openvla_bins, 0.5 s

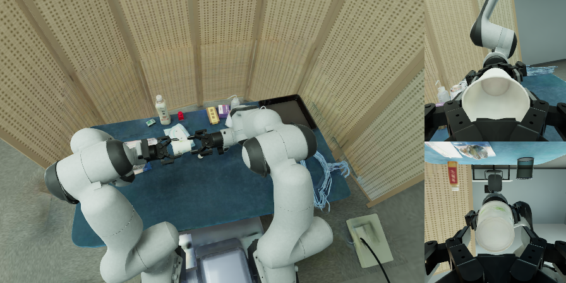R -104 18 1146, -97 20 -11, 23 82 -52, 71. L -162 29 1139, 97 -20 12, 23 91 -35, 68. Camera 1185, -1 -52 -85

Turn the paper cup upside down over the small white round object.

119 130 127 128 128 128 168 128 128 128 128 128 128 204
